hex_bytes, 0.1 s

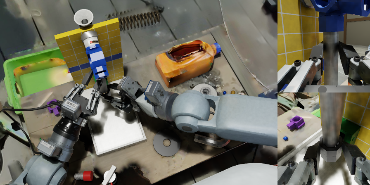R -100 904 377, -78 50 39, 45 0 89, 34. L -106 762 376, 44 -25 86, 89 1 -45, 22. Camera 984, 0 92 38, 100 0 0

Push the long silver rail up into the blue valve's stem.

8067F5804800800800FFF800800800800800800FFF
